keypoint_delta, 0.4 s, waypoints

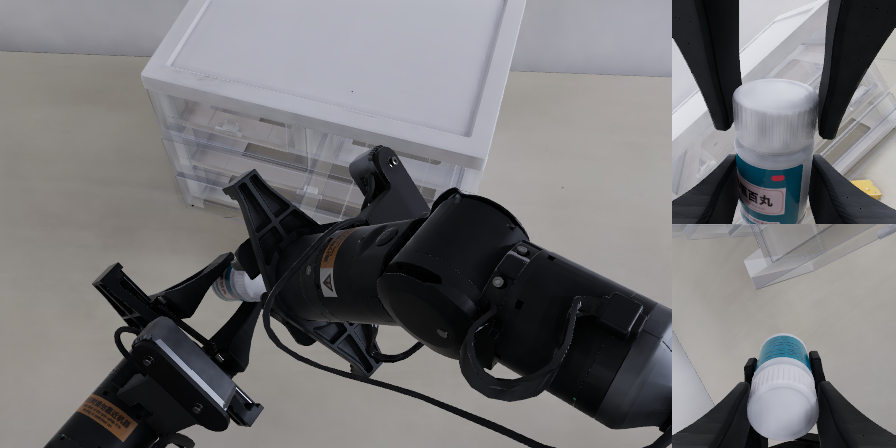R -56 453 236, -52 77 38, 53 64 -56, 34. L -82 486 247, 51 12 85, 62 64 -46, 35. Camera 706, 0 85 53, 100 0 0

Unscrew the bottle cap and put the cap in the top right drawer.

R500500499505509488498492515 L500499500490490507508510494
